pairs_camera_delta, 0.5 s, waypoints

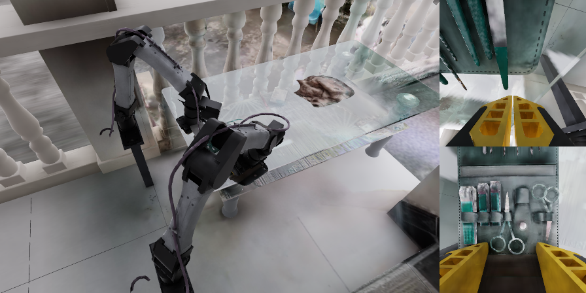R 82 63 963, -27 32 91, 79 -47 40, 61. L -118 -66 1077, -13 44 89, -78 50 -36, 0. Camera 791, 0 -65 -76

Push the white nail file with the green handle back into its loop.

R: position x=-1 y=+6 z=+5 rotation rx=-1.3 ry=-0.3 rz=+0.3 grip=-1 | L: position x=+8 y=+0 z=+0 rotation rx=+0.8 ry=+1.5 rz=-1.1
